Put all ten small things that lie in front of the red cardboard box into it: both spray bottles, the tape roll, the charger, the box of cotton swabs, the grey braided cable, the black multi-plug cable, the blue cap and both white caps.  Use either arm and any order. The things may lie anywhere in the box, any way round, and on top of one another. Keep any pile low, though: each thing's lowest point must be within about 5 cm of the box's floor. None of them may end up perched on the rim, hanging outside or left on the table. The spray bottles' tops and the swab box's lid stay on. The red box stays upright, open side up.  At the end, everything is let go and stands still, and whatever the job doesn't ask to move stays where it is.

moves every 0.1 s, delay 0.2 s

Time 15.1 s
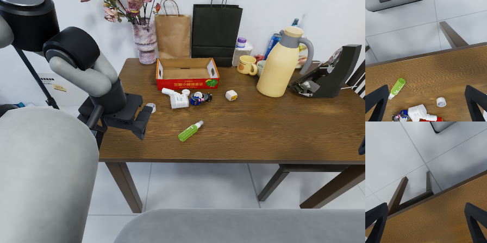C545 R601574297500600500413500550089e597482228 L468578319498600507402497521089e411513258

B520498500
B520498500
B520497500
B520497500
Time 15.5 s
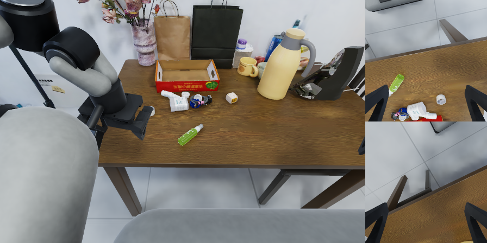C545 R602575297500600500413500550089e598483228 L470579318498600507402497521089e412514258

B520497500
B520497500
B520497500
B520497500
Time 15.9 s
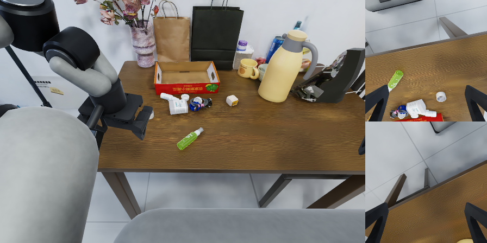C545 R599576297500600500414500551089e594484228 L467580320498600507403497522089e409515260

B520497500
B520497500
B520498500
B520498500
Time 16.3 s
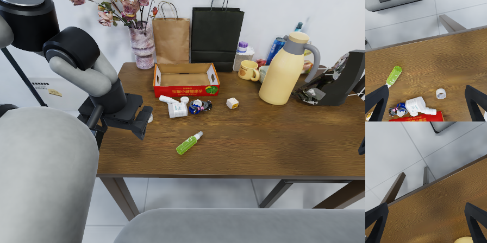C545 R599578297500600500413500550089e595485228 L466581319498600507402497521089e409517258

B520498500
B520497500
B520497500
B520497500
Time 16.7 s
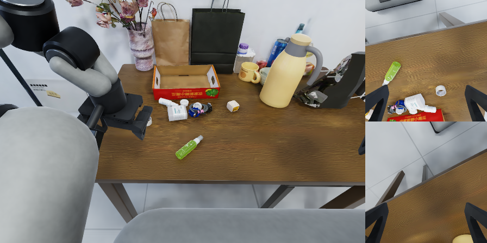C545 R601575297500600500413500550089e597483228 L469579318498600507402497521089e411514257

B520497500
B520497500
B520497500
B520497500
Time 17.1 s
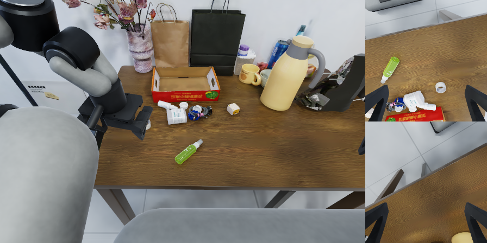C546 R601577295500600500414500551089e596485226 L469580319498600507403497523089e410516260

B520498500
B520498500
B520498500
B520497500
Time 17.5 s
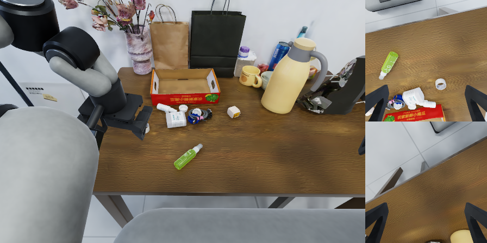C545 R597574297500600500414500551089e592482228 L465578320498600507403497522089e407513260

B520497500
B520497500
B520497500
B520497500
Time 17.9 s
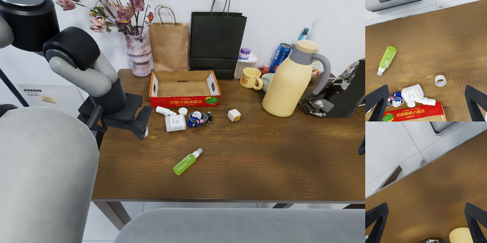C546 R599576296500600500414500550089e594484226 L466579317498600507402497521089e409515257

B519497500
B519497500
B520497500
B520498500
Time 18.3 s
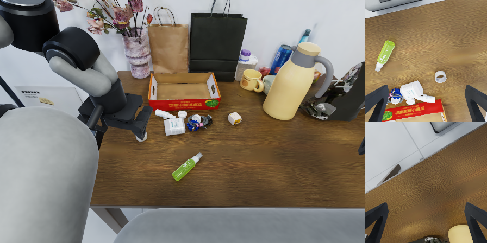C546 R599578297500600500413500550089e595485228 L467581318498600507402497521089e409516258

B520498500
B520498500
B520497500
B520497500
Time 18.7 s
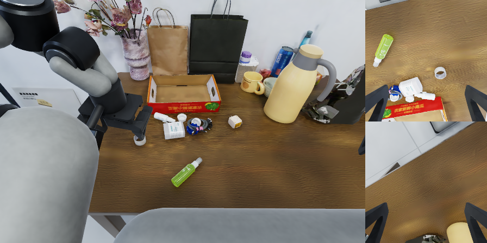C546 R602578295500600500413500550089e598485226 L469581317498600507402497521089e412516256

B520497500
B520497500
B520497500
B520497500
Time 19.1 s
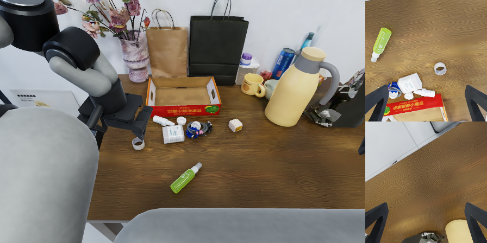C545 R601576298500600500414500551089e596483229 L469579321498600507402497522089e410514260

B520497500
B520497500
B520498500
B520498500
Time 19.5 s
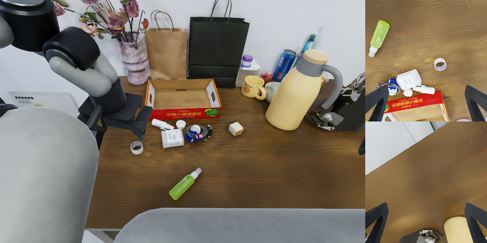C545 R598577294500600500414500550089e594485225 L466581316498600507402497521089e408516256

B520498500
B520497500
B520497500
B520497500
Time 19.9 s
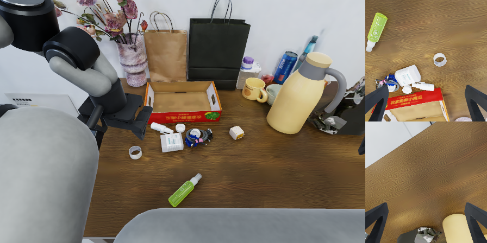C546 R603577298500600500413500550089e598485229 L470581320498600507402497521089e413516259

B520497500
B520497500
B520497500
B520497500
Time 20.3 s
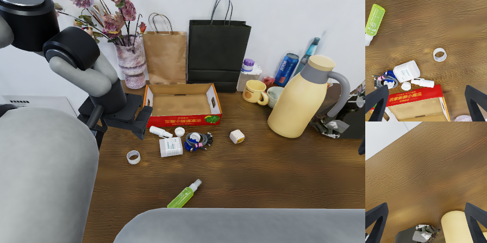C546 R599577297500600500413500550089e595484227 L466580317498600507402497521089e409515257

B520498500
B519498500
B519498500
B519497500
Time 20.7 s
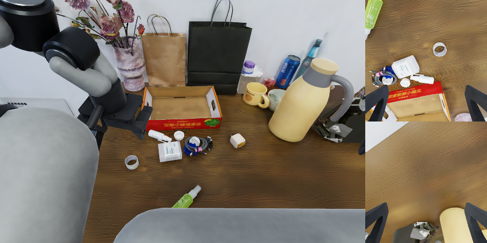C546 R601576296500600500413500550089e597484227 L469580318498600507402497521089e411515257

B520497500
B520497500
B520497500
B520497500
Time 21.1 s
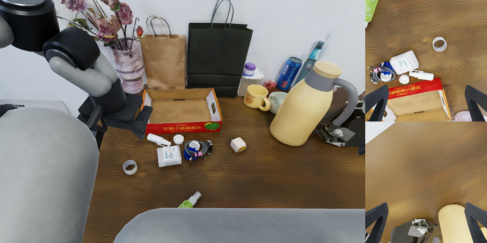C545 R598576298500600500413500550089e594484229 L466579320498600507402497521089e408515259

B520497500
B520497500
B520497500
B520498500
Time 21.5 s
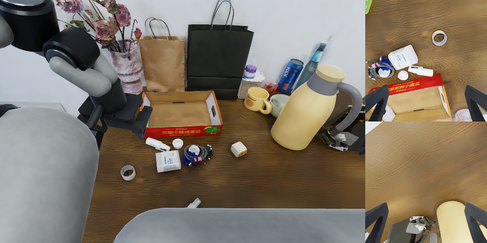C546 R600576298500600500414500551089e594483229 L467579321498600507403497522089e409515261

B520498500
B520498500
B515498500
B510498500
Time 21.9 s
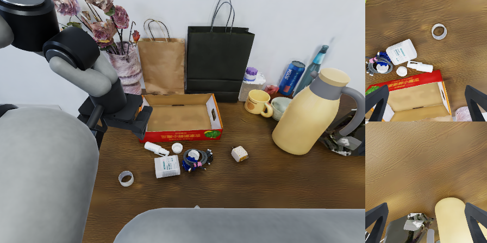C546 R597579299500600500413500550089e592487230 L464582321498600507402497521089e407518260

B505499500
hold
hold
hold
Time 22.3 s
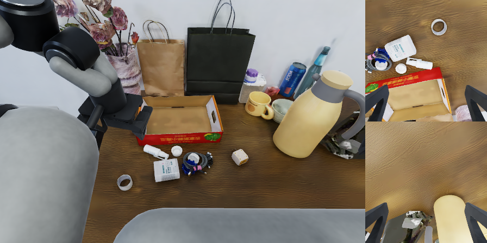C545 R602576296500600500413500550089e598484227 L470579318498600507402497521089e413515257

L493517497499495500478
L486536495498489499478
L482551493497482498488
L478556495497478499500
L478557492495480500500
